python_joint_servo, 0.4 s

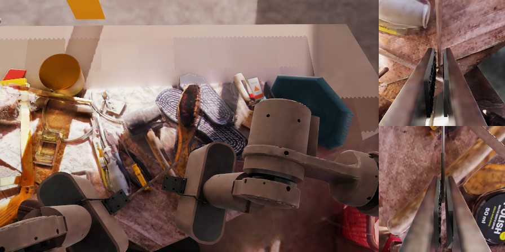R joints -34 74 8 -91 57 74 -1, 345 -123 63, 7 24 -97, 96 -27 0, 3. L joints -107 -114 160 -85 -8 113 -19, 303 25 79, 1 0 -100, -82 -57 -1, 5. Camera 322 -100 651, 26 -8 -96, -6 -100 7
right.servo_j([-0.601, 1.292, 0.138, -1.580, 1.004, 1.283, -0.024])
right.gripper.move(0.003)
left.servo_j([-1.862, -1.994, 2.790, -1.478, -0.135, 1.968, -0.333])
left.gripper.move(0.005)

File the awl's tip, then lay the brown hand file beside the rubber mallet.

right.servo_j([-0.596, 1.292, 0.139, -1.587, 1.003, 1.286, -0.023])
right.gripper.move(0.000)
left.servo_j([-1.876, -1.994, 2.790, -1.464, -0.154, 1.953, -0.348])
left.gripper.move(0.000)
